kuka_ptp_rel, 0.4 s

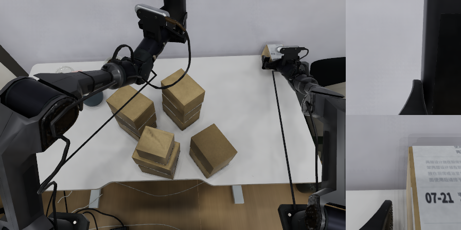R joints -19 174 -130 -46 -23 38, 668 -456 46, 91 0 -41, 0 -100 1, 99. L joints -28 126 -83 -1 -43 2, 548 -5 373, 87 -49 8, -49 -87 0, 62. Camera -1 3 770, 48 1 -88, -3 -100 -3

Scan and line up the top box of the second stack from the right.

R: PTP_REL {A1 -0.73, A2 -11.55, A3 18.80, A4 8.23, A5 -5.67, A6 -9.79}
R: GRIP(99.8)
L: GRIP(44.7)
